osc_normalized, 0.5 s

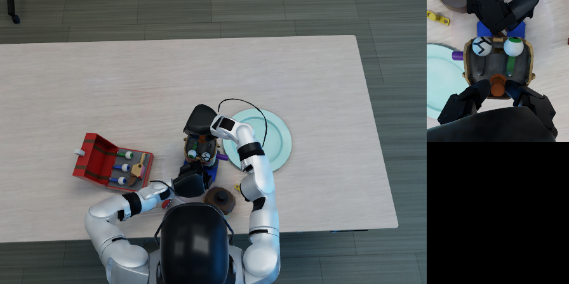R 375 -8 155, -2 -5 -100, 20 98 -5, 18, tips -9 70 129, -9 94 128, -47 40 57. L 291 9 77, 77 -17 -62, -21 -98 0, 23, tips 3 68 122, 2 99 128, 45 46 56. Camera 28 -32 1064, 34 -1 -94, -1 -100 1

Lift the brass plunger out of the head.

[-0.007, 0.000, 0.288, 0.000, -0.001, -0.005, 1.00, 0.000, 0.000, 0.000, 0.000, 0.000, 0.000, 0.000, 0.000, 0.000, -0.005, -0.002, -0.004, 0.002, 0.006, -0.006, 1.00, 0.000, 0.000, 0.000, 0.000, 0.000, 0.000, 0.000, 0.000, 0.000]
